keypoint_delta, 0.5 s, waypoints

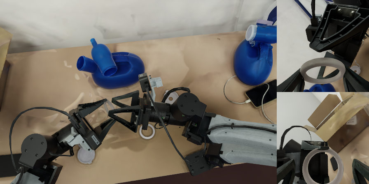R -47 537 203, -99 -11 9, -1 71 71, 83. L -67 543 193, 82 -15 55, 51 61 -61, 56. Camera 803, 2 91 42, 100 -3 0

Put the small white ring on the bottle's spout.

R534497567498551450498529481 L515525489434462586458523528
